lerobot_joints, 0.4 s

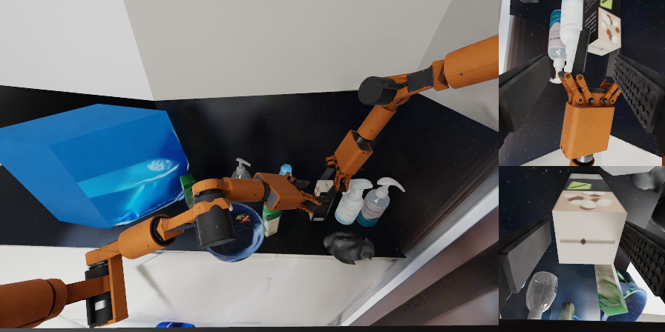R joints 24 91 -63 -72 -14 -43 -68, 521 -235 146, 0 25 -97, -100 1 1, 60. L joints -119 -102 163 -109 -4 73 152, 446 -171 221, 42 -73 -54, 86 51 -3, 55. Torso joints 30. Base. Camera 57 1 701, 71 -1 -70, -1 -100 1
{"right_j1.pos": 24.2, "right_j2.pos": 90.5, "right_j3.pos": -63.4, "right_j4.pos": -72.1, "right_j5.pos": -14.3, "right_j6.pos": -42.6, "right_j7.pos": -67.6, "right_grip.pos": 82, "left_j1.pos": -119.1, "left_j2.pos": -101.8, "left_j3.pos": 163.5, "left_j4.pos": -108.7, "left_j5.pos": -3.9, "left_j6.pos": 72.9, "left_j7.pos": 152.3, "left_grip.pos": 75, "t1.pos": 30.0, "forward.pos": 0.0, "left.pos": 0.0, "turn_left.pos": 0.0}

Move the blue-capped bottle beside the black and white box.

{"right_j1.pos": 26.7, "right_j2.pos": 89.7, "right_j3.pos": -63.3, "right_j4.pos": -72.2, "right_j5.pos": -14.3, "right_j6.pos": -45.1, "right_j7.pos": -67.9, "right_grip.pos": 78, "left_j1.pos": -119.1, "left_j2.pos": -101.8, "left_j3.pos": 163.5, "left_j4.pos": -108.7, "left_j5.pos": -3.9, "left_j6.pos": 72.9, "left_j7.pos": 152.3, "left_grip.pos": 78, "t1.pos": 30.0, "forward.pos": 0.0, "left.pos": 0.0, "turn_left.pos": 0.0}
